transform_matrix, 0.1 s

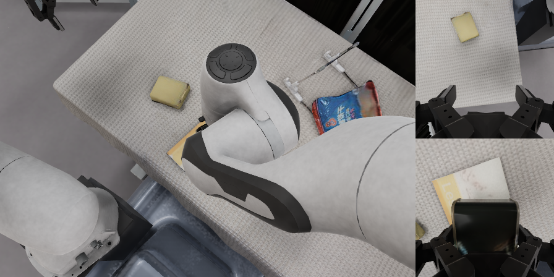R 329 115 97, 3 1 -100, -40 -92 -2, 82. L 312 503 227, -2 -26 -96, -100 9 0, 85. Camera 107 -23 828, 26 21 -94, 63 -78 0
right matrix: 0.916 -0.400 0.026 0.329 -0.400 -0.916 0.014 0.115 0.019 -0.023 -1.000 0.097; gripper: 0.082
left matrix: -0.092 -0.996 -0.024 0.312 -0.960 0.095 -0.263 0.503 0.265 -0.001 -0.964 0.227; gripper: 0.085

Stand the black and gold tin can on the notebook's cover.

right matrix: 0.913 -0.408 -0.007 0.336 -0.408 -0.913 -0.003 0.121 -0.005 0.006 -1.000 0.066; gripper: 0.042
